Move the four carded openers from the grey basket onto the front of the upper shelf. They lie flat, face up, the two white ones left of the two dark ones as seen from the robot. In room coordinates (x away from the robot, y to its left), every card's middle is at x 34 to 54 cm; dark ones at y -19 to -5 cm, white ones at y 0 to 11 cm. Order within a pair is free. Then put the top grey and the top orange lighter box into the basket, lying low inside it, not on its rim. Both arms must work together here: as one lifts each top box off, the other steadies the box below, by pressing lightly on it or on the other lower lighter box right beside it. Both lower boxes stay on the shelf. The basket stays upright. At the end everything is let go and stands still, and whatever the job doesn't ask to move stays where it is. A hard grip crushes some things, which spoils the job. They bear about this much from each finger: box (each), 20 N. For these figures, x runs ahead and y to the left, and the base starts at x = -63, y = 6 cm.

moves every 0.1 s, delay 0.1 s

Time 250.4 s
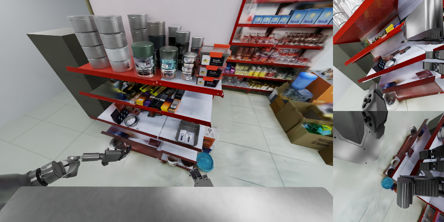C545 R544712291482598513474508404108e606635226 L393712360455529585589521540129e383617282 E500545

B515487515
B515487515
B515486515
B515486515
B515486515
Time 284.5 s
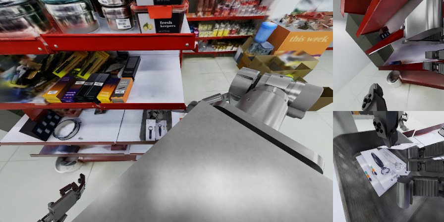C554 R473676352475573437556458429034e590612345 L334707243408528528534521592129e380610180 E455555

R498498489497513504500
R498496488497516503500
R497495486499516500500
R497495485502514497500
R498496489500510499500
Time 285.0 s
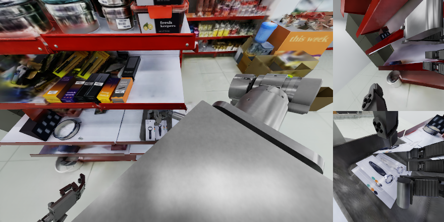C554 R471674346459573446538460416034e592623320 L334707243408528528534521592129e380610180 E455555

R498498490504508498500
R498499488510508495500
R497498490506505497500
R497499490506505497500
R498500488510507496500
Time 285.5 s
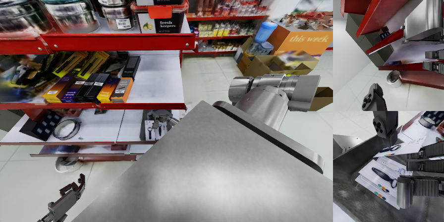C554 R470673341456581461523468408034e587627301 L334707243408528528534521592129e380610180 E455555

R498500488509506497500
R497500488508505497500
R497500487507505496500
R498499488506505497500
R498500491505504498500
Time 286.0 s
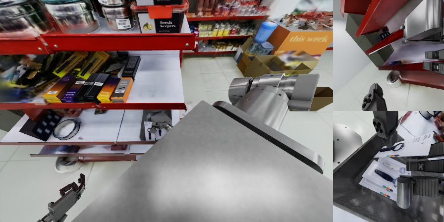C554 R469673335459589479511482402034e580628289 L334707243408528528534521592129e380610180 E455555

R498500492505503497500
R498500491505503497500
R498500492505503498500
R499500493505503498500
R499500493504503498500
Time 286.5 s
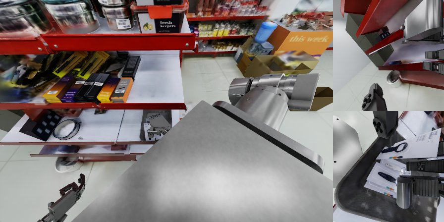C554 R468673330462592490504491401034e575627283 L334707243408528528534521592129e380610180 E455555

R498500494504503498500
R499500495504502497500
R500500495503501496500
R499500495503501496500
R499500496503501497500
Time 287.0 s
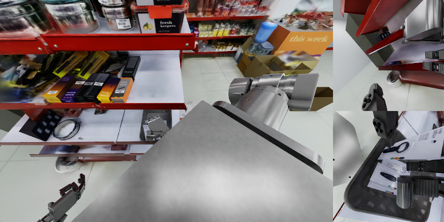C554 R468673327468595498500498400034e570626280 L334707243408528528534521592129e380610180 E455555

R499499496502501498500
R500500497502501497500
R500500498
R500500497501501499500
R500500497502501498500
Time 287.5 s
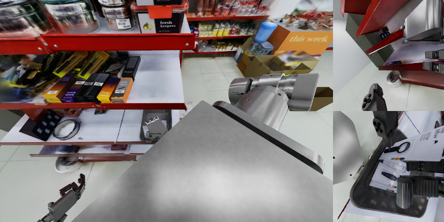C554 R468673325472596502499502400034e567626277 L334707243408528528534521592129e380610180 E455555

R499500498
R499500498501501498500
R500500498501501498500
R500500498501501498500
R500500498502501498500
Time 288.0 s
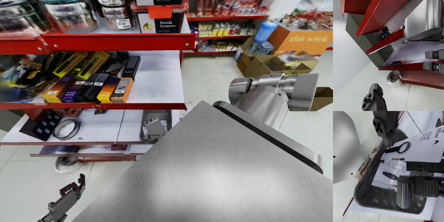C554 R468673324476597505497504400034e565625276 L334707243408528528534521592129e380610180 E455555

R499500498502501498500
R500500498
R500500497501500499500
R499500498502500498500
hold
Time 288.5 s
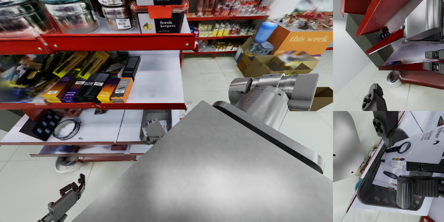C554 R468672322479598508497507400034e563624275 L334707243408528528534521592129e380610180 E455555

hold
hold
hold
hold
R500499500500500500464
R500498500500500500464
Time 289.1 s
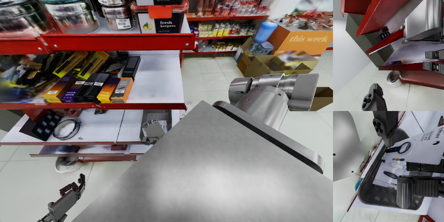C554 R467672322480598509497508400018e563624274 L334707243408528528534521592129e380610180 E455555

R500498500
R500498499
R500496498 L500494500
R500494497 L500488500
R501492497 L500485500
